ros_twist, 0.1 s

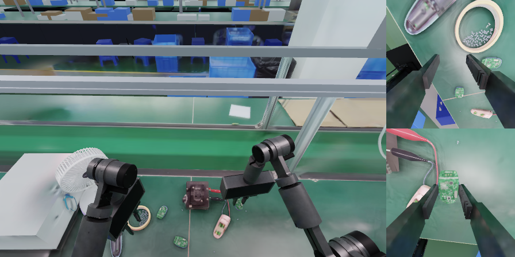R 487 -173 74, 9 1 -100, 15 -99 1, 29. L 400 198 84, -2 -8 -100, 94 -33 1, 38. Base. Camera 144 0 742, 76 0 -65, 0 -100 0

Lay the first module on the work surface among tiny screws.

right_twist: {linear: {x: -0.020, y: -0.142, z: -0.104}, angular: {x: -0.06, y: 0.21, z: -0.04}}
right_gripper: {position: 0.019}
left_twist: {linear: {x: -0.030, y: -0.244, z: -0.023}, angular: {x: -0.65, y: 0.20, z: 0.04}}
left_gripper: {position: 0.037}
cmd_vel: {linear: {x: 0.000, y: 0.000}, angular: {z: -0.01}}
